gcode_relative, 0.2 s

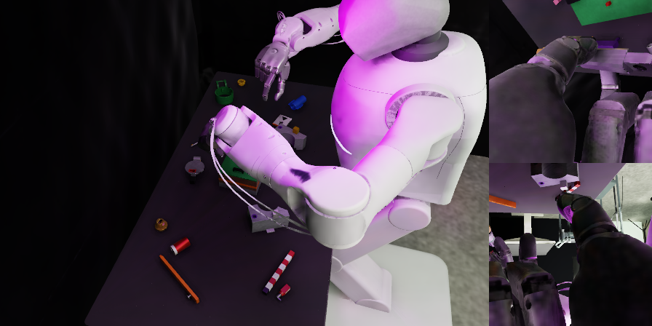R 369 -82 263, 6 48 -87, -58 -69 -42, 37, tips -51 -70 201, -48 -116 200, -28 -77 98, -6 -78 91, 12 -85 82. L 451 111 234, -24 -47 -85, 96 2 -28, 11, tips -43 87 192, -44 107 193, -26 79 99, -6 81 93, 13 87 83. Camera 227 890 994, 16 -67 -72, -97 -22 0

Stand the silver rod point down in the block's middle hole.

T1 G91 G1 X0.0 Y0.0 Z0.0 A0.0 B0.0 C0.0 S40.3
T2 G91 G1 X-1.5 Y-4.8 Z1.8 A-1.5 B0.7 C0.4 S0.0
